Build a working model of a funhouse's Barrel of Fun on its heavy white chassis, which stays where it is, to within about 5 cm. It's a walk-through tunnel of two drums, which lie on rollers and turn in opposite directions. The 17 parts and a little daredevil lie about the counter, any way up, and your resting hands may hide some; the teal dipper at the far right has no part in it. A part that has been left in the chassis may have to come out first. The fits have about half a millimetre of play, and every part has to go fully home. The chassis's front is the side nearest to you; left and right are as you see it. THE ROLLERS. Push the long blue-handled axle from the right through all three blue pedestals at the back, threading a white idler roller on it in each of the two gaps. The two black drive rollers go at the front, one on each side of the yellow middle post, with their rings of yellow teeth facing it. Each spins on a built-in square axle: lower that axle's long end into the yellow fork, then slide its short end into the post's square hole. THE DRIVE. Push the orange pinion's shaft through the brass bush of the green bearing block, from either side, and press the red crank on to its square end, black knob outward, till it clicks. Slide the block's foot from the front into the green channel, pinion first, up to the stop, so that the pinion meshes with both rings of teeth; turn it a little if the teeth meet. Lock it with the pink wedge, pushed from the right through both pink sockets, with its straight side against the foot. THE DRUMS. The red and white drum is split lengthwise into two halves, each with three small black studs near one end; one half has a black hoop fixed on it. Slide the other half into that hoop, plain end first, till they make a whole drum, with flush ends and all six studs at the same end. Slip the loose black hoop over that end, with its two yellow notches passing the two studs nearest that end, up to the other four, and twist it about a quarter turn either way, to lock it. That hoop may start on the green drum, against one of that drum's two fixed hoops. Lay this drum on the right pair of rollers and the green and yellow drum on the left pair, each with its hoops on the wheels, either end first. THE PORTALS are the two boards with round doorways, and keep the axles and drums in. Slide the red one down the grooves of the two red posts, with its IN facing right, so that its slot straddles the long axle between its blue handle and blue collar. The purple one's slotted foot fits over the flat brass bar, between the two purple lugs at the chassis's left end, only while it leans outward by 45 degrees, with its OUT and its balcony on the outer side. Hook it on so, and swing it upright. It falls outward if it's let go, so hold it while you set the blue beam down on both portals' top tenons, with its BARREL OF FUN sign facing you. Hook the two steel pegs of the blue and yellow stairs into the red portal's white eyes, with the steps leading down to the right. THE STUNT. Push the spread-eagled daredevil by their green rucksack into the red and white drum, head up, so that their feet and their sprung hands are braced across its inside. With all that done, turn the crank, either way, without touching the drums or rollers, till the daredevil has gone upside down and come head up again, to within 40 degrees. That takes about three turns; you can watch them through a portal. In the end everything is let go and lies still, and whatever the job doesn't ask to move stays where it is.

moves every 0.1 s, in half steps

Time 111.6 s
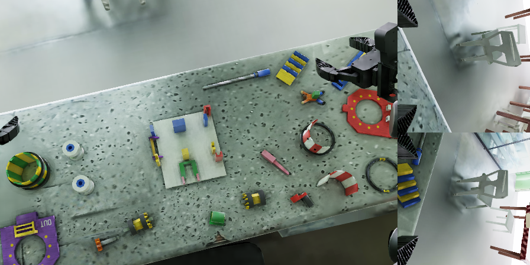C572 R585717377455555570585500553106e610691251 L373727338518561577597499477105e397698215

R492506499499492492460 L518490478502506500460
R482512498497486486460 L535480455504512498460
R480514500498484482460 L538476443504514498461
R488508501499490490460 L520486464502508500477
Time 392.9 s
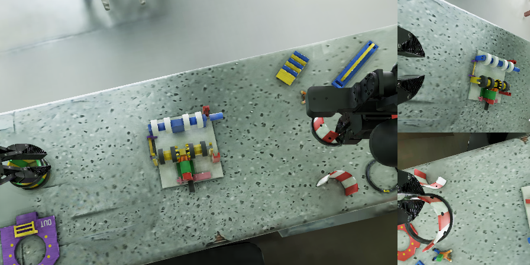C572 R578695309500600499500501600005e629643250 L415706298552582523541500409026e372644199

R489418491502502498496
R476408478502508498496
R463398464504510498496e485398507
R453414449504514496496e479398508
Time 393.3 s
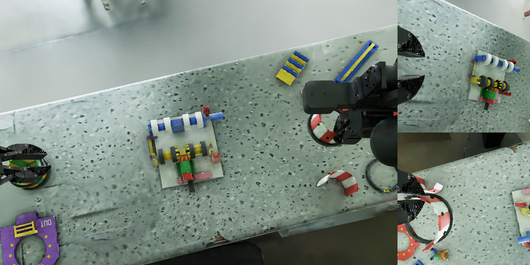C572 R573686305499600498502502600005e627634252 L415706298552582523541500409026e372644199

R446434436504518496496e475402512
R452458439507516495496e472418515
R456480454507510495496
R450494455502508498496
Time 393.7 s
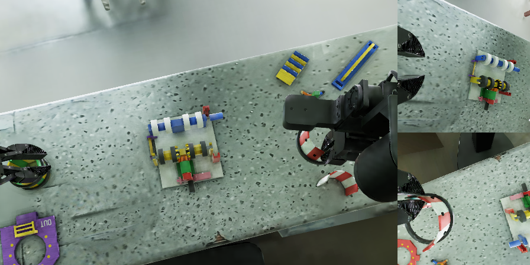C572 R563680294500600498512502599005e622619255 L415706298552582523541500409026e372644199

R446490453504510498496e442384496
R439496444506514499496e434382496
R430504431504516498496e426382493
R432506431504516498496e429390487
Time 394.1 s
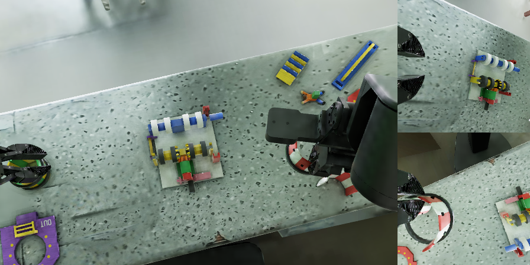C572 R556682288501600499516501599005e615606255 L415706298552582523541500409026e372644199

R438528438504516498496e437408488
R449548451504514498496e446432495
R467556467502512498496e460458502
R488562483500508498496
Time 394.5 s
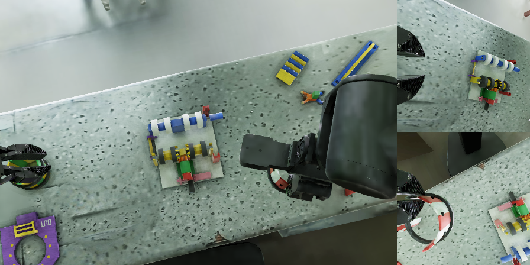C572 R548691281501600501522498597005e607595255 L415706298552582523541500409026e372644199

R493568487
R494572483
R494574481496502498496
R494574481496504498496
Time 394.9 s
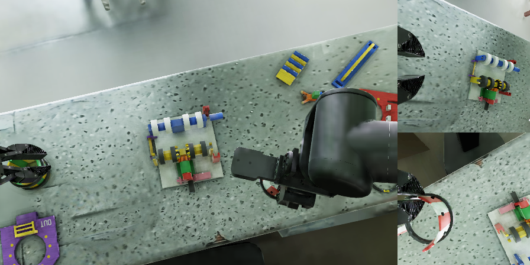C572 R545705279501600502524498597005e603597261 L415706298552582523541500409026e372644199

R494572481e486528545
R494572481498502500496e487534547
R490574481
R494568481496502498496
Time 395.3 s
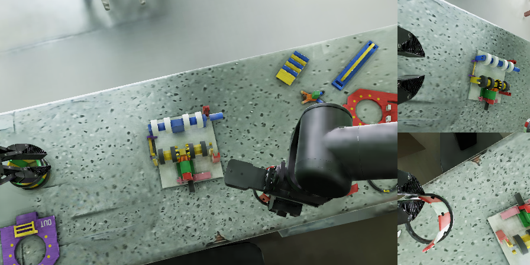C572 R543719277501600502526498597005e600602269 L415706298552582523541500409026e372644199

R498544484
R497536488
R495536493500502500496
R497536492e496528522
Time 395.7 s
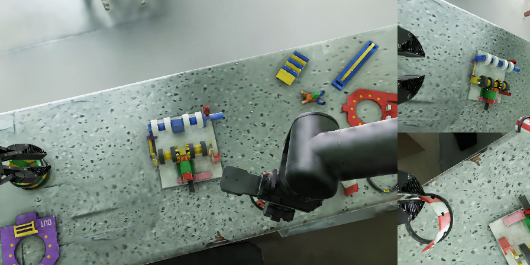C572 R543727275502600501527498596005e596605275 L415706298552582523541500409026e372644199

R499528492e498524518
R497522494
R496518498
R498516496
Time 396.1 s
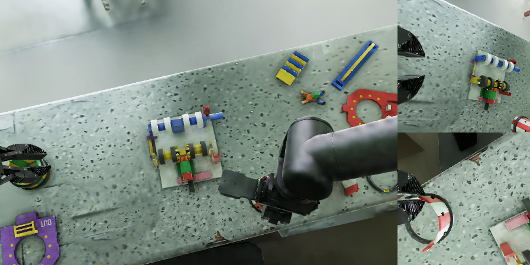C572 R542731274502600501527499596005e596609277 L415706298552582523541500409026e372644199

R498516498
R498516498500502500496
R498516498
R498510498
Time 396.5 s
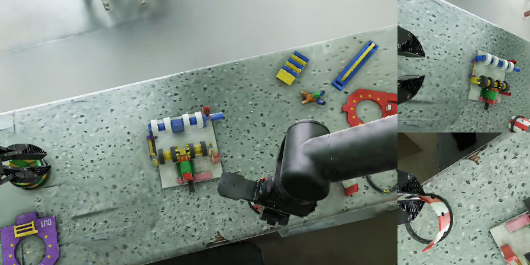C572 R542734274502600501528499596005e595611279 L415706298552582523541500409026e372644199

R500504498
hold
hold
R500510500
R500518500
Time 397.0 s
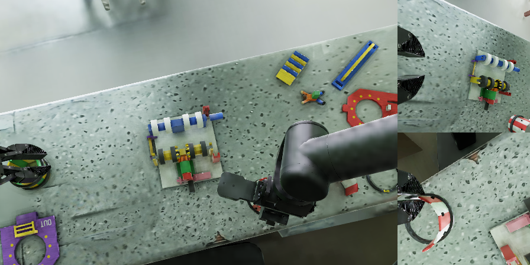C572 R542735274502600501528498596005e594611280 L415706298552582523541500409026e372644199

R500520498
R500518500
R500516500
R500516498
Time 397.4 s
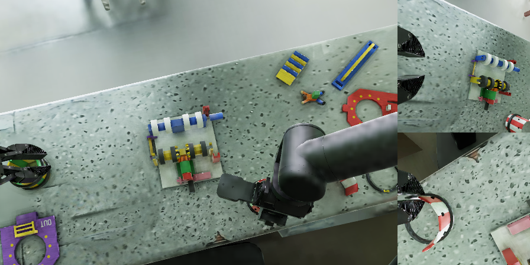C572 R541738274502600501528499596005e594614281 L415706298552582523541500409026e372644199

R500516498
R500512500
R500506500
hold
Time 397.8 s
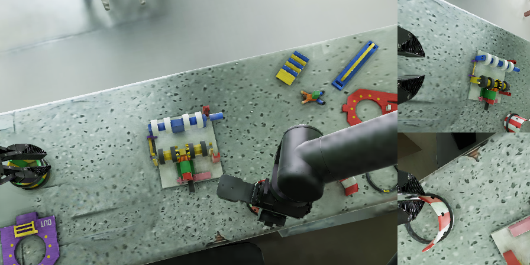C572 R541740273502600501528499596005e593615282 L415706298552582523541500409026e372644199

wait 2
R500506500
R500510500
R502512500
R502512500
